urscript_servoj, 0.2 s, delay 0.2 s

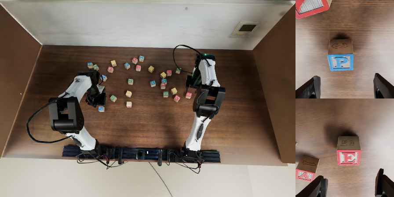R joints -8 132 113 -87 -2 7, 383 -296 76, -26 7 -96, -23 -97 -1, 55. L joints 2 105 72 -71 -1 2, 265 263 66, -27 -1 -96, 4 -100 0, 56. Camera -9 -43 933, 36 2 -93, 4 -100 0
servoj([-0.1349, 2.2983, 1.9720, -1.5195, -0.0382, 0.1136]) # right
rq_move(118) # right
servoj([0.0424, 1.8396, 1.2486, -1.2365, -0.0106, 0.0419]) # left
rq_move(115) # left

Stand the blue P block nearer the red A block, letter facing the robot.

servoj([-0.1349, 2.2983, 1.9720, -1.5196, -0.0364, 0.1137]) # right
rq_move(115) # right
servoj([0.0531, 1.8610, 1.2436, -1.2210, -0.0097, 0.0413]) # left
rq_move(116) # left
